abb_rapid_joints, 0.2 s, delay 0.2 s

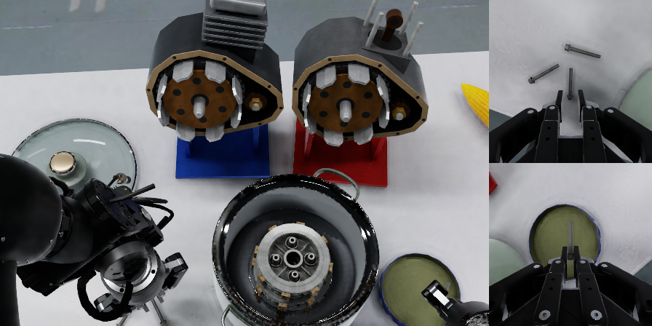R joints 100 -17 -63 123 45 -44 24, 304 -220 68, 48 -1 -88, -62 -71 -33, 10. L joints -107 10 64 -94 -30 -8 18, 302 212 61, 0 -2 -100, 54 -84 1, 22. Camera 96 67 902, 46 1 -89, 3 -100 0
T_ROB_R: MoveAbsJ [99.8,-16.7,-63.4,123.1,44.5,-43.6,23.9], vmax, fine, tool0;
T_ROB_R: g_MoveTo 9.9;
T_ROB_L: MoveAbsJ [-107.1,10.4,63.9,-94.4,-30.3,-7.7,17.5], vmax, fine, tool0;
T_ROB_L: g_MoveTo 21.6;

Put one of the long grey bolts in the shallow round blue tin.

T_ROB_R: MoveAbsJ [96.4,-12.4,-65.4,119.8,46.0,-43.3,27.2], vmax, fine, tool0;
T_ROB_R: g_MoveTo 0.0;
T_ROB_L: MoveAbsJ [-106.5,9.3,63.8,-94.3,-30.0,-6.6,17.5], vmax, fine, tool0;
T_ROB_L: g_MoveTo 22.2;
